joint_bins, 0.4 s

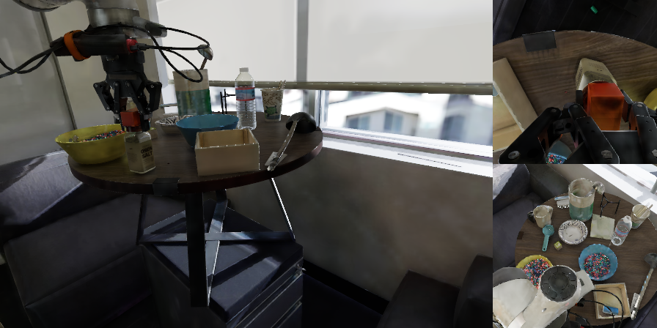R joints 7 -30 -18 -140 -7 113 -29, 396 -81 102, 2 5 -100, -41 91 4, 44. Camera 62 -611 229, 75 55 -36, 57 -82 -5

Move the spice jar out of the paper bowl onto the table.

127 129 129 128 128 128 127 12
